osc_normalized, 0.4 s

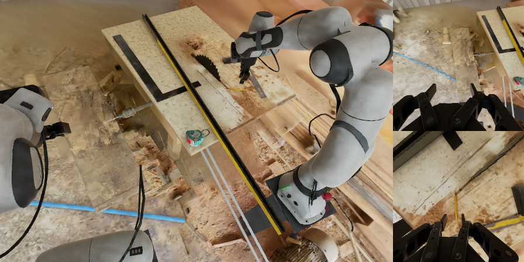R 583 -404 108, -6 1 -100, 89 -46 -6, 40. L 344 445 387, 46 0 -89, 1 -100 0, 88. Camera -75 253 992, 43 -30 -85, -39 -91 12

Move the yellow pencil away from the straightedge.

[0.000, 0.000, 0.000, 0.000, 0.000, 0.000, 0.10, 0.000, 0.001, 0.001, 0.001, -0.004, -0.003, -1.00]
